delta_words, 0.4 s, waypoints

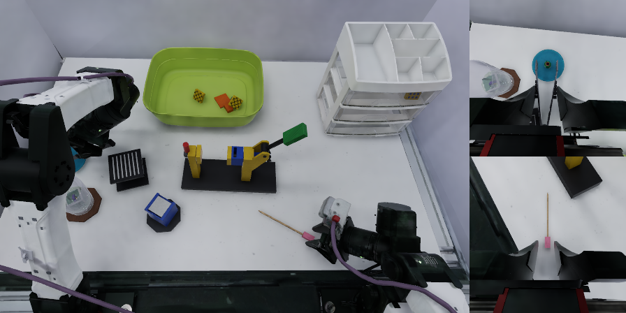R 207 665 158, -72 56 40, 50 2 87, 37. L -379 633 378, -81 57 -11, -13 1 99, 47. Camera 704, 2 87 49, 100 -3 0

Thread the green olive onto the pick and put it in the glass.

R left 2 down 14 away 4 tipaway 1 ccw 1 open 1 L left 5 down 19 away 1 tipright 1 close 2
